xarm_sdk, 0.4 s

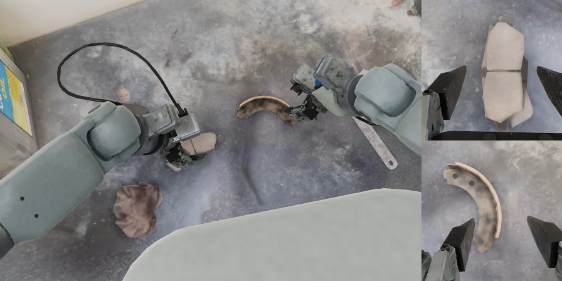R 430 -217 69, 34 34 -88, 72 -69 1, 57. L 382 15 54, 8 -45 -89, -99 -17 0, 72. Camera 86 32 1212, 24 -5 -97, -20 -98 0
right.set_servo_cartesian([430.3, -216.8, 68.8, 179.6, -28.7, 46.3])
right.set_gripper_position(479)
left.set_servo_cartesian([381.8, 15.1, 54.2, -179.9, -27.2, -80.2])
left.set_gripper_position(603)

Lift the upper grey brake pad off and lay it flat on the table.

right.set_servo_cartesian([424.1, -233.6, 94.1, 180.0, -28.9, 46.2])
right.set_gripper_position(484)
left.set_servo_cartesian([382.0, 19.3, 35.4, -179.7, -26.7, -80.1])
left.set_gripper_position(602)
